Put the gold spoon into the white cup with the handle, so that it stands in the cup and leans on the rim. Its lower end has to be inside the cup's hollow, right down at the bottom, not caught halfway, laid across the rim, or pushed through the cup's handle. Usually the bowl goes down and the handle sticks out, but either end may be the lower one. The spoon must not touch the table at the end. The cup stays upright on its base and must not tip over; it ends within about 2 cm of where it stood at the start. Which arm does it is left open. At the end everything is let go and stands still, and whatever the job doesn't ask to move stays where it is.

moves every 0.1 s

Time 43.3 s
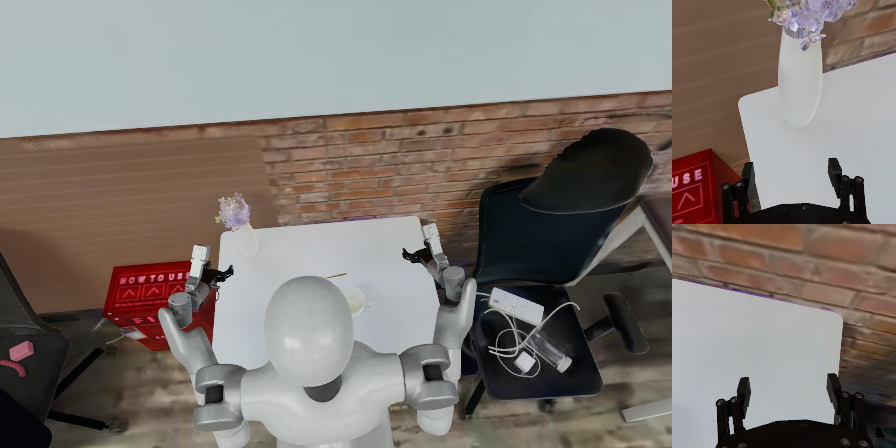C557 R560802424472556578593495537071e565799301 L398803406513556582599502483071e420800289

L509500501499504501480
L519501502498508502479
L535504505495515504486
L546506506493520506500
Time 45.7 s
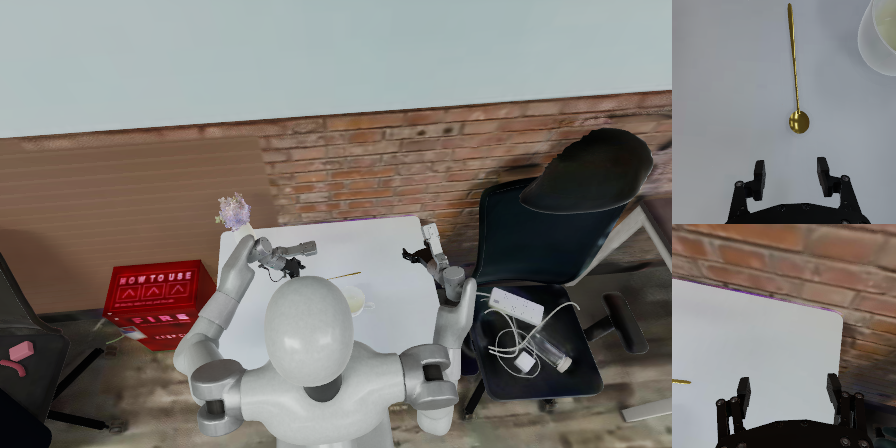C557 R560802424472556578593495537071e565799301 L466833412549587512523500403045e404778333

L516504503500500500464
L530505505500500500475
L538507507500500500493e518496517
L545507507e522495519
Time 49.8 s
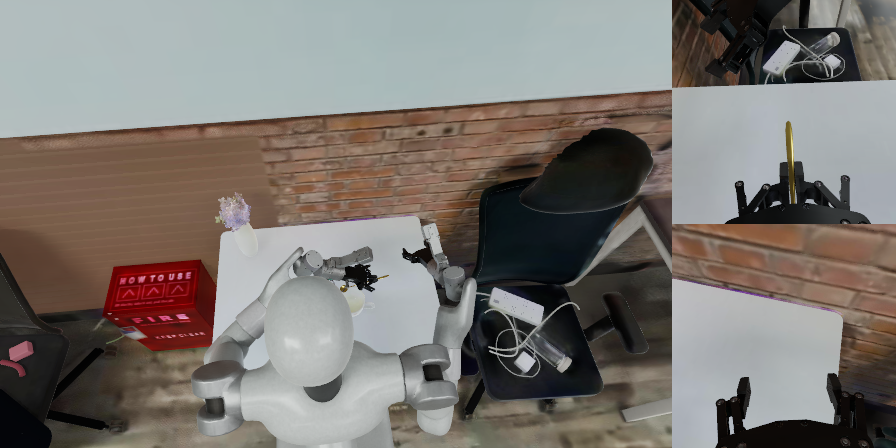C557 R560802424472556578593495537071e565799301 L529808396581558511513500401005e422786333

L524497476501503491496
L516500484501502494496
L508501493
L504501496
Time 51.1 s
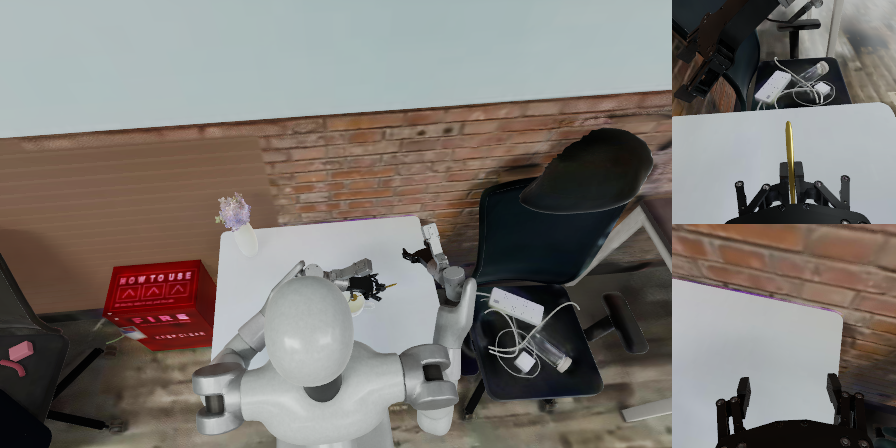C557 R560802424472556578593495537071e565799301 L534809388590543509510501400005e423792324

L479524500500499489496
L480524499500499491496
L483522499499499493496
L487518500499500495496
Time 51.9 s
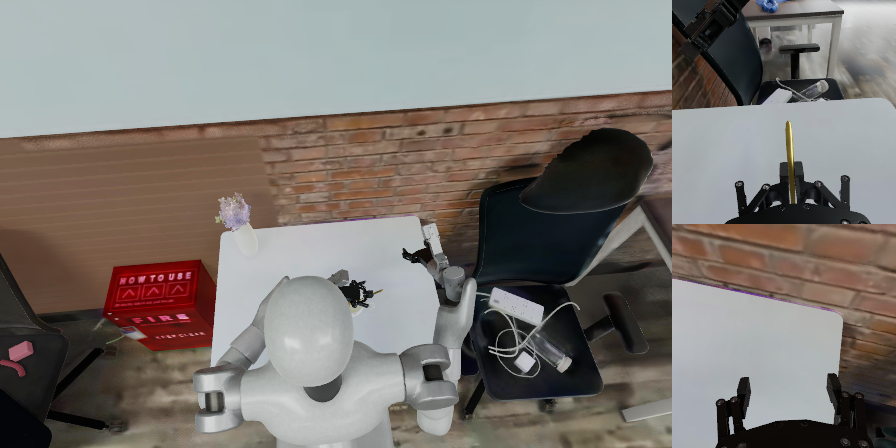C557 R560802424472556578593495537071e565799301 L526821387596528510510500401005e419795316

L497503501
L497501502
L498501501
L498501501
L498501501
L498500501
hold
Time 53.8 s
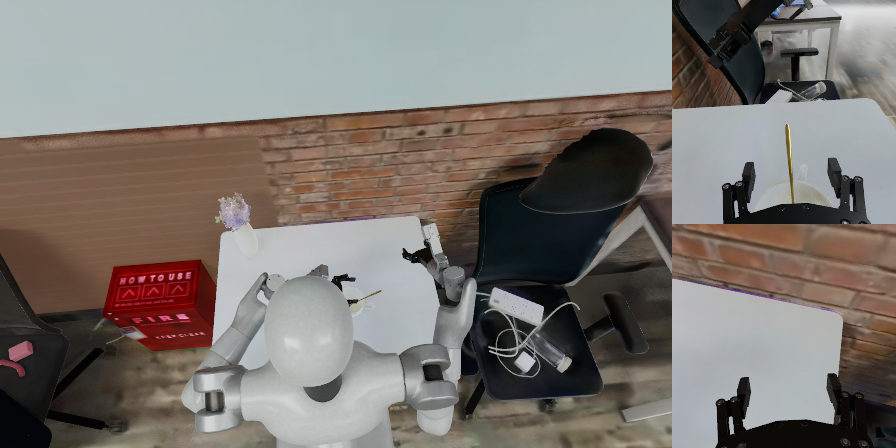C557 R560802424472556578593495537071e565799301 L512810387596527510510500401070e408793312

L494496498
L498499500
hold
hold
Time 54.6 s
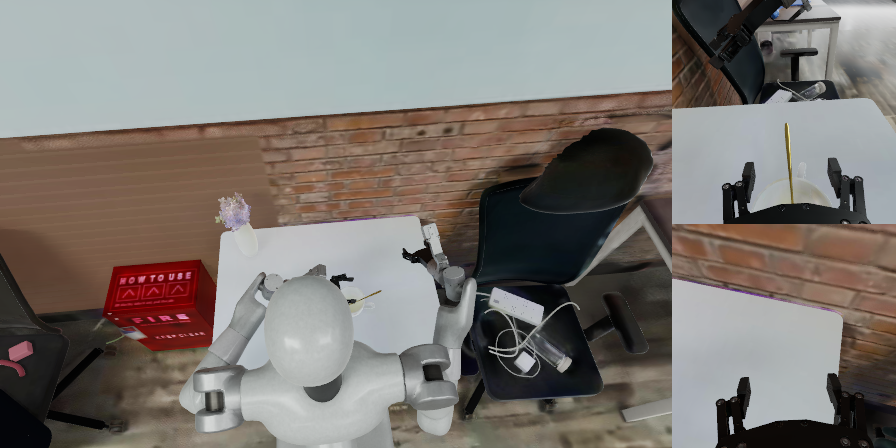C557 R560802424472556578593495537071e565799301 L510809386596527510510500401070e407792312

hold
hold
hold
hold
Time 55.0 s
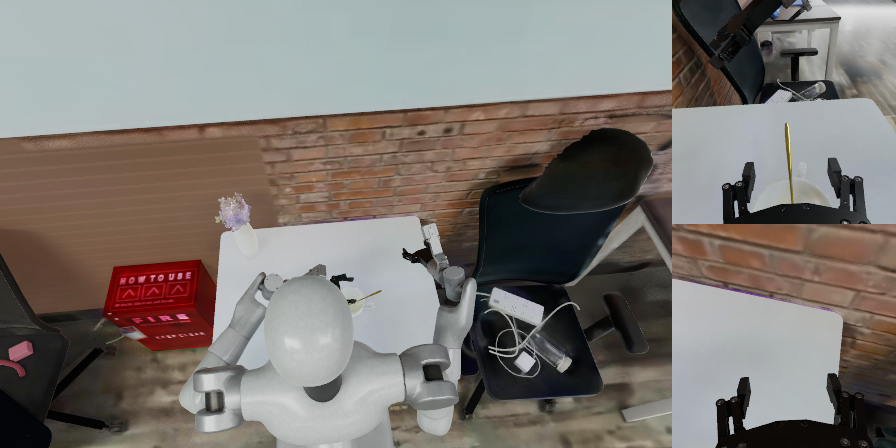C557 R560802424472556578593495537071e565799301 L510809386596527510510500401070e407792312

hold
hold
hold
hold
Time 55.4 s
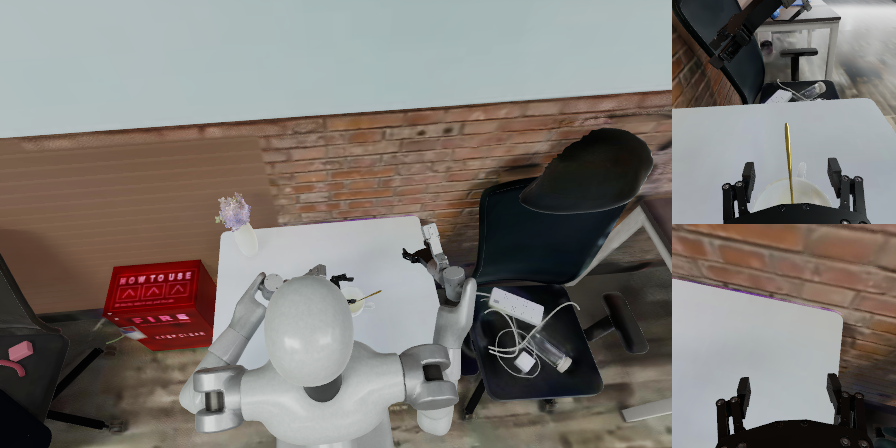C557 R560802424472556578593495537071e565799301 L510809386596527510510500401070e407792312

done
